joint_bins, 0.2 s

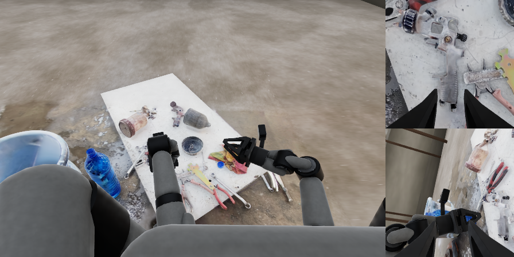R joints 19 7 12 -115 61 68 -25, 492 -62 263, 53 84 -10, 20 -24 -95, 34. L joints 16 -20 5 -109 -19 75 0, 499 165 117, 37 4 -93, 25 -97 5, 30. Torso joints 51. Base. Camera 64 58 767, 71 0 -71, 1 -100 1

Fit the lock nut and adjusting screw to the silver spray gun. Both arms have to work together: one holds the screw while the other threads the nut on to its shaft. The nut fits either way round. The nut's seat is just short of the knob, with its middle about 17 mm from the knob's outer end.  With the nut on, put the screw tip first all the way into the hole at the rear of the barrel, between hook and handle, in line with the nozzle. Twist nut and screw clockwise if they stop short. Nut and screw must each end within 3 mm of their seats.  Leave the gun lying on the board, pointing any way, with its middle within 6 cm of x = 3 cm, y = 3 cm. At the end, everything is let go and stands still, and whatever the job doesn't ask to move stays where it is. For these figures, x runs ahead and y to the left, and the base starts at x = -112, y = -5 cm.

done
